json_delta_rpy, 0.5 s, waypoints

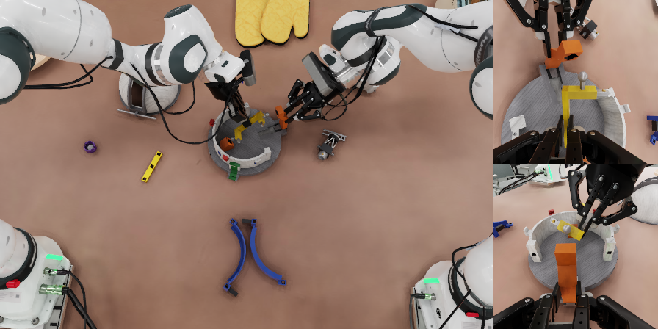R 437 -105 62, -37 71 -60, 89 45 -2, 24. L 405 10 77, -32 -45 -83, -91 -11 41, 8. Camera -143 -27 1090, 38 3 -92, 6 -100 0

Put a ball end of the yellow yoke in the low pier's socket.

{"right": {"position": {"x": 1.1, "y": -0.1, "z": -0.1}, "rotation": {"roll": 0.2, "pitch": -0.5, "yaw": 0.3}, "grip": 0.42}, "left": {"grip": 0.00}}
